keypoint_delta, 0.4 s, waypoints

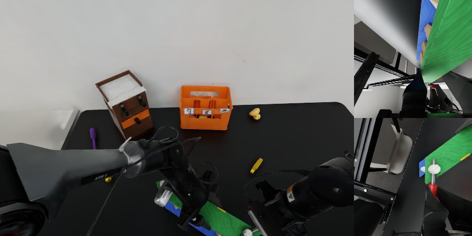R 186 503 99, -21 97 -8, -38 0 92, 16. L 60 512 125, 48 83 -30, 55 -1 84, 51. Camera 628, -3 76 65, 100 4 0

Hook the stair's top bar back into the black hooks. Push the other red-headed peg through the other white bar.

R500494504503502497493498524 L498504499490504489506497504
